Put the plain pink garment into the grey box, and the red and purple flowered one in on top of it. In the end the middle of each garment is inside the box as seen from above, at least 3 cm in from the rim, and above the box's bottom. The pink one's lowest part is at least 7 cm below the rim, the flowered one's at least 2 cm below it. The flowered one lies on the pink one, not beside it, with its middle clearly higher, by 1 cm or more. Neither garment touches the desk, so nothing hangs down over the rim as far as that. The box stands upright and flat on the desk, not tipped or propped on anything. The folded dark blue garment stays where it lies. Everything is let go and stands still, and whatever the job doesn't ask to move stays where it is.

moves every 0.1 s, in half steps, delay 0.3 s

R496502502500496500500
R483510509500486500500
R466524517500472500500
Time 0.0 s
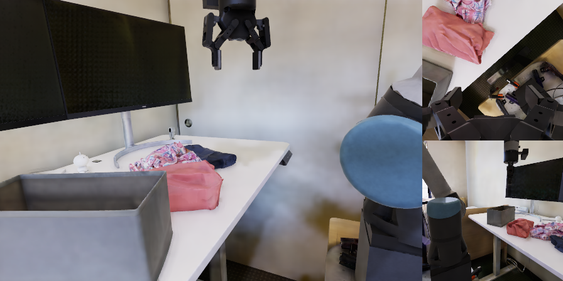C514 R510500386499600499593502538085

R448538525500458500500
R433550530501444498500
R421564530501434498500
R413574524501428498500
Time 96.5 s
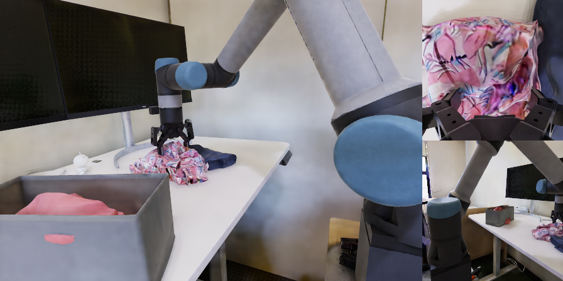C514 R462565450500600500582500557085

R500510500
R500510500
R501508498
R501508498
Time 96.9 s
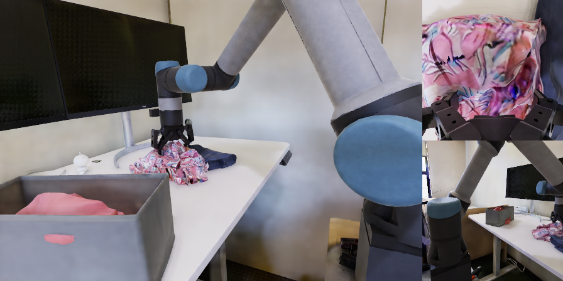C514 R462567450500600500582500557085

R501508498
R501508498
R501508498
R501508498
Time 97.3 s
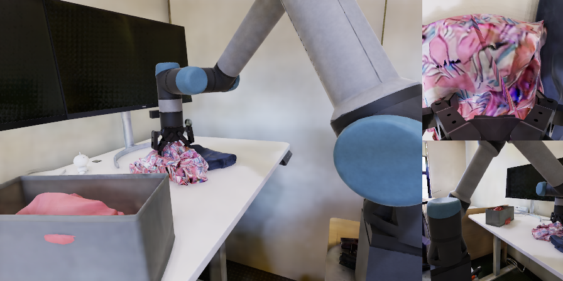C514 R462568450500600500582500557085

R501508498
R501508498
R501508498
R501508498
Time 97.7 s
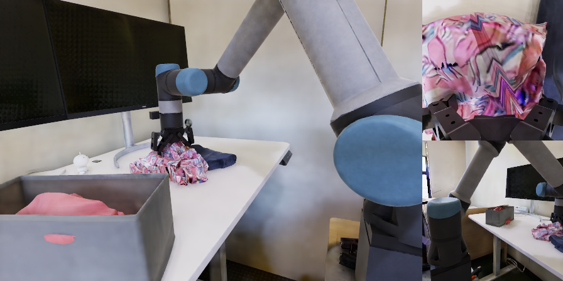C514 R462568450500600501582500557085

R501506498
R501504498498500499460
R501502498498500499460
R501502498498500499460
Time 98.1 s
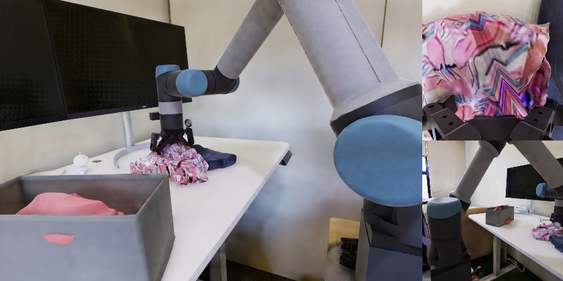C514 R462569450500600501582500557085

R501500498500500500460
R501500498500500500460
R501500498500500500460
R501500498498500499463
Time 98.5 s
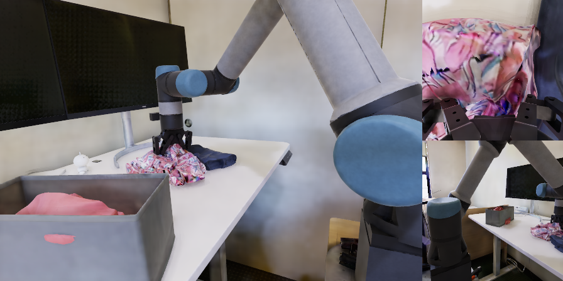C514 R462569450500600500582500557042

R501500498498500499464
R502502497498500499467
R500502496500500500481
R500502496500500500492
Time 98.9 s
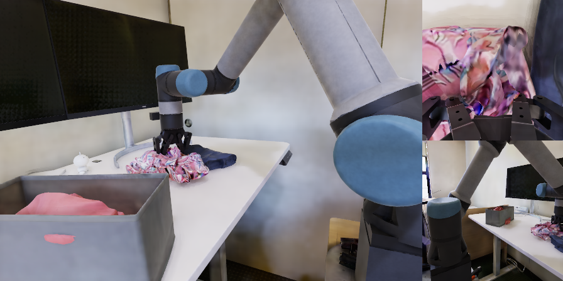C514 R462569450500600500582500557020

hold
R500498500
hold
hold
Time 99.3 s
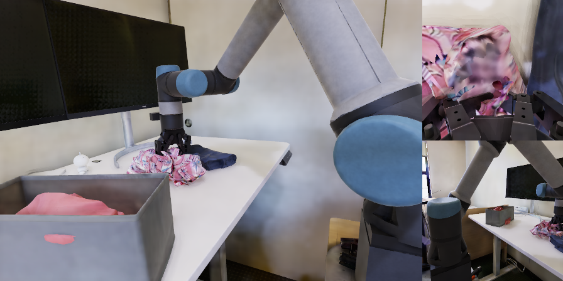C514 R462569449500600500583500557000

hold
hold
hold
hold
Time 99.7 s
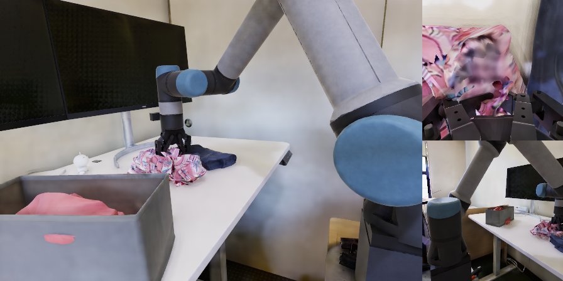C514 R462569449500600500582500557000

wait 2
R498498499500500500540
R498498499500500500540
R500498500500500500540
R499498502500500500540
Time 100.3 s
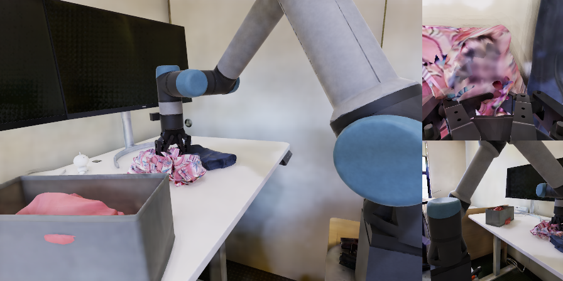C514 R462569449500600500582500557002

R500500500500500500540
R500502500500500500540
R501502498500500500532
R500502500500500500520
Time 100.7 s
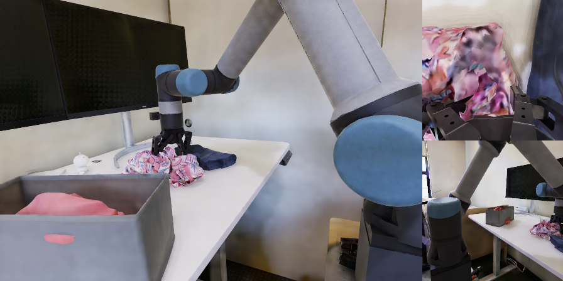C514 R462569450500600500582500557053

R500502500500500500507
hold
hold
hold
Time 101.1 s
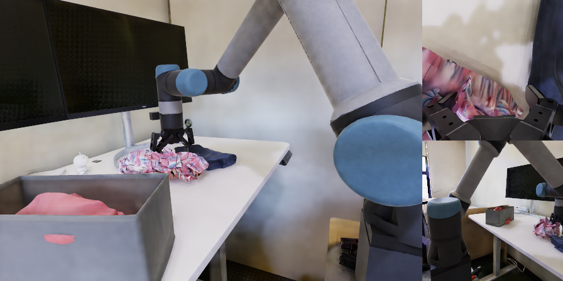C514 R462569450500600500582500557085

hold
hold
hold
hold
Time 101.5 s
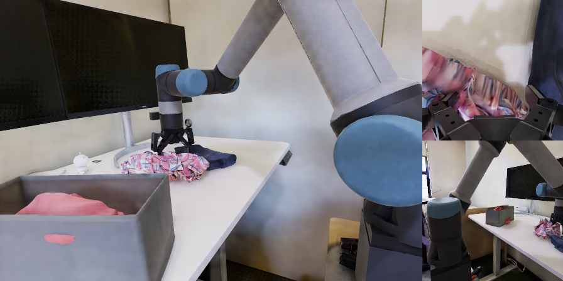C514 R462569450500600500582500557085

R501490498
R501478498
R501466498
R499462502
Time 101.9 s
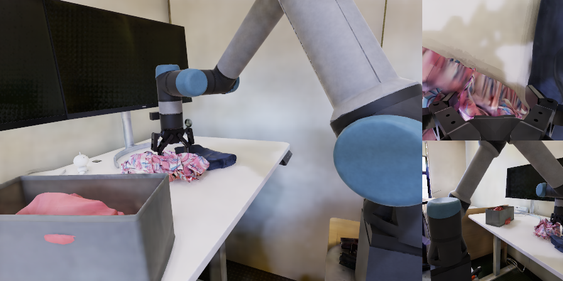C514 R462569450500600500582500557085

R498470503
R498470503
R498466503
R498456503
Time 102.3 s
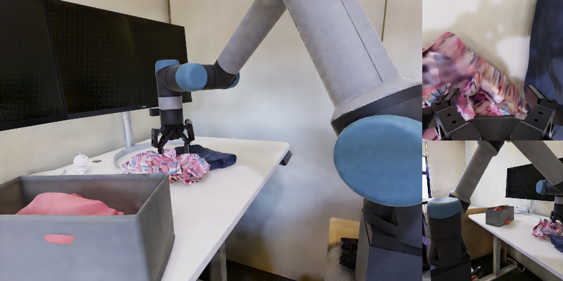C514 R462564449501600500582500557085

R497454505
R497466505
R497466505
R498464503
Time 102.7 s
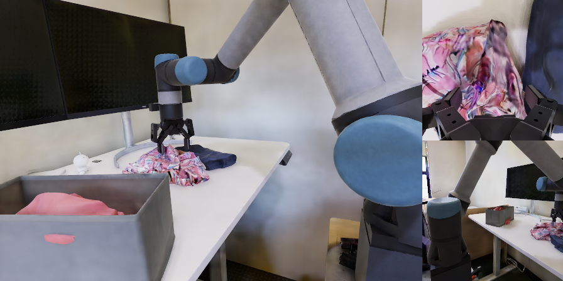C514 R462560449501600500582500557085

R498456503
R498456503
R498468503
R498466503
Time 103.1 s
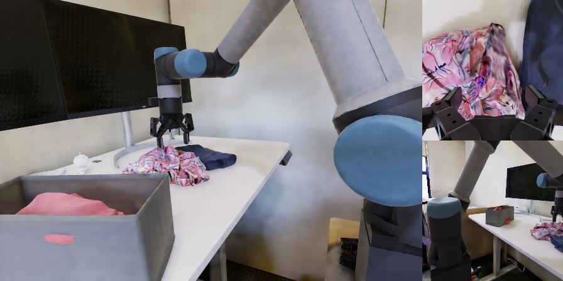C514 R462555449501600500582500557085

R498464503
R498454503
R498456503
R498466503
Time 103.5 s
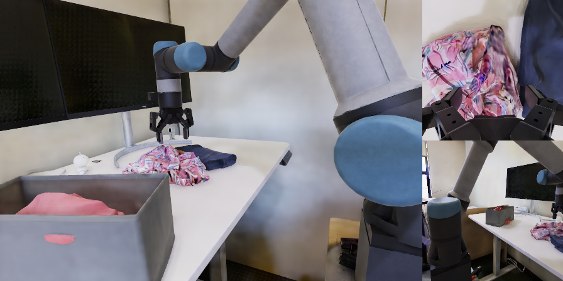C514 R462551449501600500582500557085

R498478503
R498488503
R498488503
R498488503
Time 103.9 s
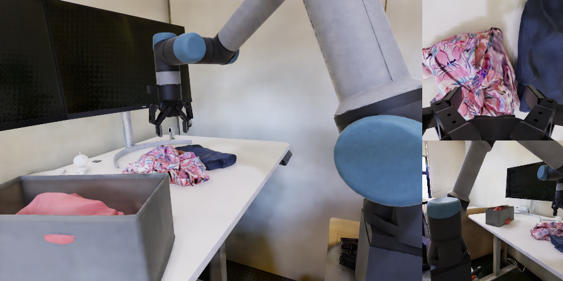C514 R462546449501600500582500557085

R499492502
R499496502
hold
hold
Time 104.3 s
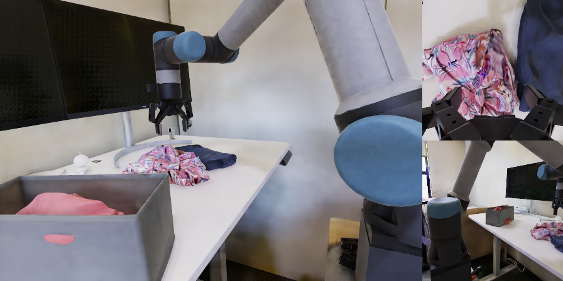C514 R462545449500600500582500557085

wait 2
R494500491500490500500
R482500473500468500500
R471500455500448500500
R474500458500452500500
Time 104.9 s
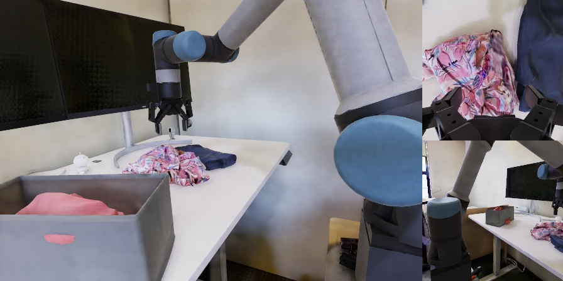C514 R462545449500600500582500557085

R487502476498474499500
R496502491498494499500
R499502497
R499504497
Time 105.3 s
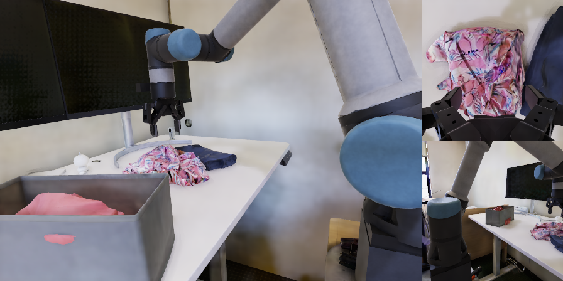C514 R457545443500600500564500577085

R498504499
R499504497
hold
hold
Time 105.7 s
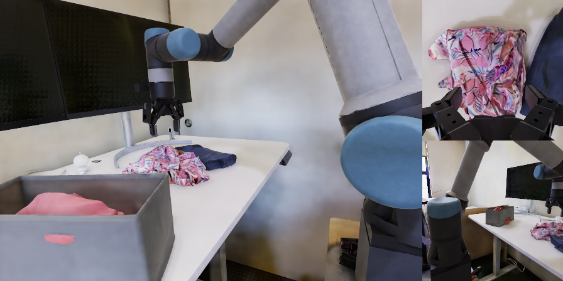C514 R457545443500600500564500577085

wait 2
R500514500
R502526501
R502536501
R502530501
R502530501
R503530502
R503536502500502500500
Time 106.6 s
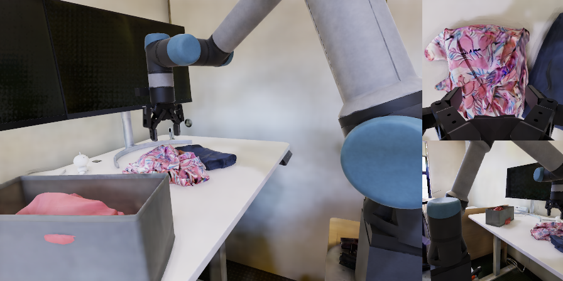C514 R457549443500600500564500577085

R503530502
R503530502
R503532502
R503536502
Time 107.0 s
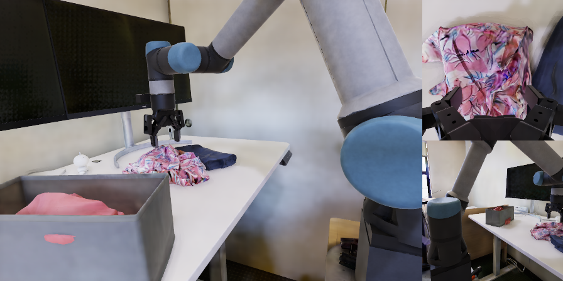C514 R457554443500600500565500576085

R503530502
R503526502
R503526502
R503526502
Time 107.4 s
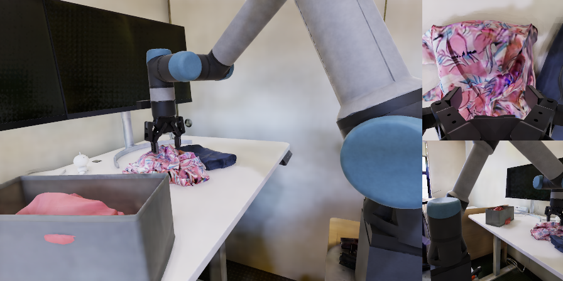C514 R457559443500600500565500576085

R503524502
R503520502
R503520502
R503518502
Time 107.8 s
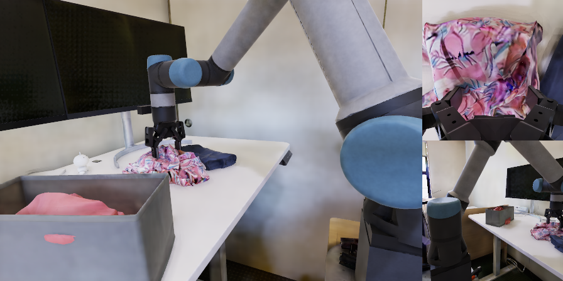C514 R457563443500600500565500576085

R503518502
R504516500
R504514500
R504512500
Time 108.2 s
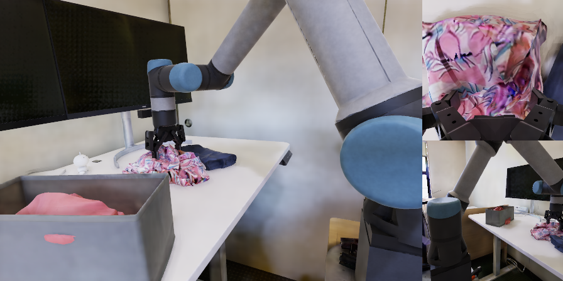C514 R457566443500600500565500576085

R503512502
R503512502
R503512502
R504510500
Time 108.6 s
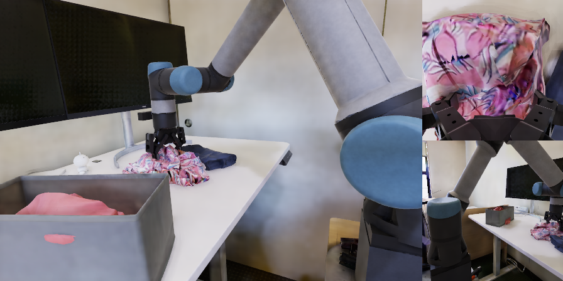C514 R457568443500600500565500576085

R504510500
R504510500
R503512502
R504512500
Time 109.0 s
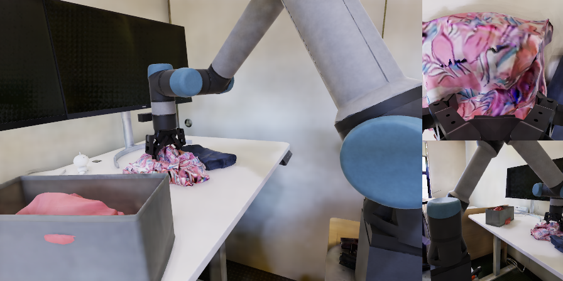C514 R457569443500600500565500576085

R504510500
R504510500
R504508500
R504508500
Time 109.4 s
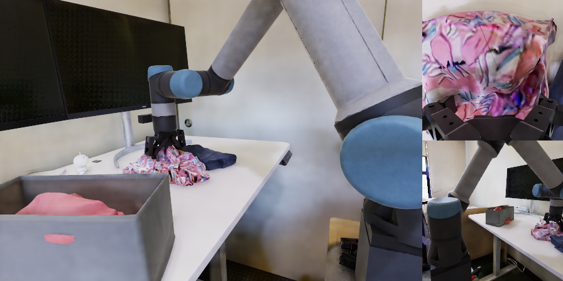C514 R457570443500600500565500576085

R504506500
R503506502500502500460
R503504502500502500460
R504504500498502499460
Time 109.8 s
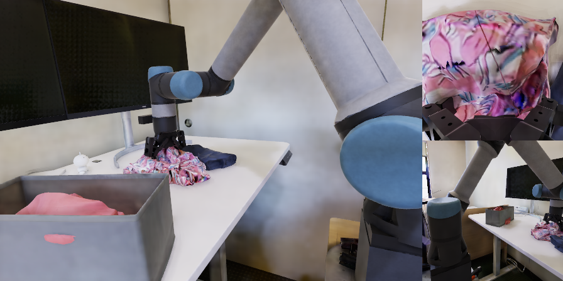C514 R457570443500600500565500576085

R503504499498500499460
R503502499498500499460
R501502498500500500460
R501502498500500500471
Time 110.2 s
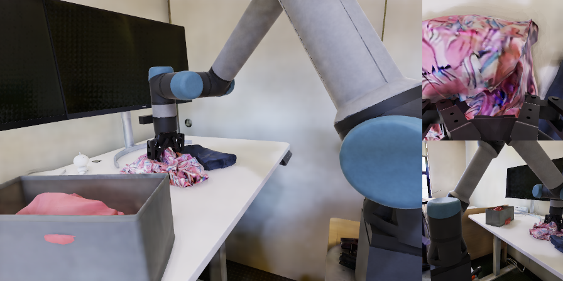C514 R457570443500600500565500576043

R500500500500500500483
R499498502500500500494
hold
hold
